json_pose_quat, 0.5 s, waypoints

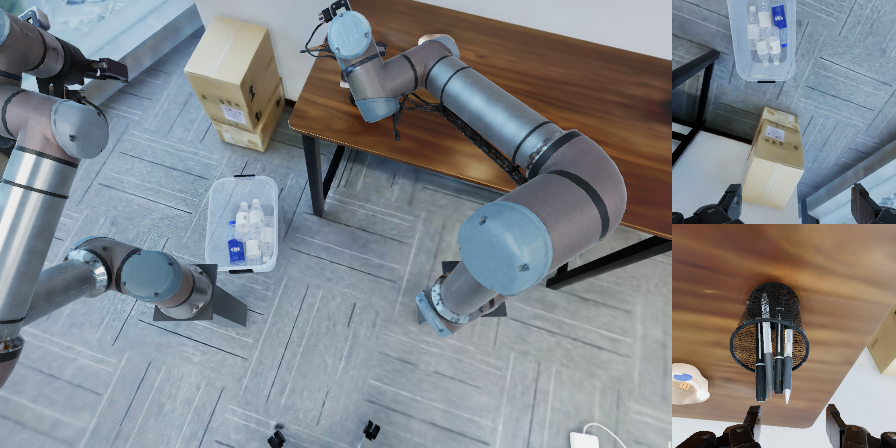R 538 -78 182, 66 -11 -75, 15 99 -1, 56. L 378 472 267, 49 0 -87, -1 100 -1, 87. Camera -201 -16 909, 35 0 -94, -1 -100 0
{"right": {"position": [0.538, -0.078, 0.182], "rotation": [0.354, 0.070, 0.932, -0.031], "gripper": 0.056}, "left": {"position": [0.378, 0.472, 0.267], "rotation": [0.252, -0.008, 0.968, -0.001], "gripper": 0.087}}

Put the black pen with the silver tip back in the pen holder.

{"right": {"position": [0.530, -0.077, 0.200], "rotation": [0.360, 0.071, 0.930, -0.030], "gripper": 0.060}, "left": {"gripper": 0.088}}
